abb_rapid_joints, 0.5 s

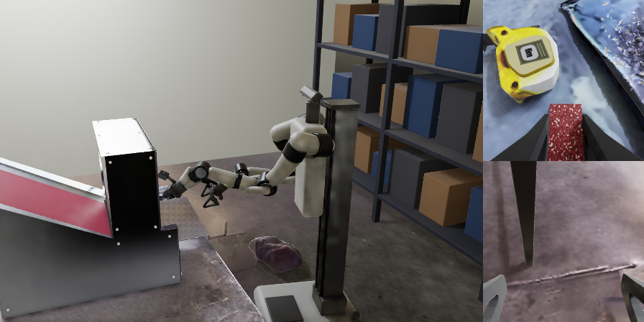R joints 28 23 6 -137 3 55 -2, 481 -272 -97, 75 -11 -65, 3 -98 20, 89. L joints -9 -28 -14 -84 -17 55 3, 682 -56 13, 75 -18 -63, -24 -97 0, 25. Torso joints 518. Base. Camera 620 1861 891, -14 -93 -34, -99 15 0
T_ROB_R: MoveAbsJ [28.2,22.7,6.2,-136.8,2.6,55.3,-1.6], vmax, fine, tool0;
T_ROB_R: g_MoveTo 89.1;
T_ROB_L: MoveAbsJ [-9.1,-27.6,-13.8,-83.9,-16.9,55.2,3.0], vmax, fine, tool0;
T_ROB_L: g_MoveTo 24.8;
Set_torso [518.1];
Set_base [0.0,0.0,0.0];

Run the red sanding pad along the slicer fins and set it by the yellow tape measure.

T_ROB_R: g_MoveTo 89.0;
T_ROB_L: MoveAbsJ [-9.1,-27.7,-13.8,-84.1,-16.9,55.2,3.1], vmax, fine, tool0;
T_ROB_L: g_MoveTo 17.9;
Set_base [0.0,0.1,0.0];
